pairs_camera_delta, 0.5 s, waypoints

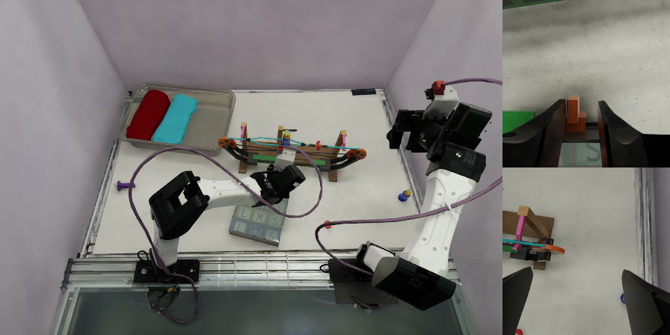R 417 -90 764, 0 -49 87, 100 -1 -1, 82. L 97 61 991, 21 -26 94, 97 20 -16, 29. Camera 944, -2 -50 -86

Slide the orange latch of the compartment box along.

R: position x=+0 y=+0 z=+0 | L: position x=-9 y=+7 z=+10 rotation rx=-1.4 ry=-0.8 rz=+1.3 grip=+1
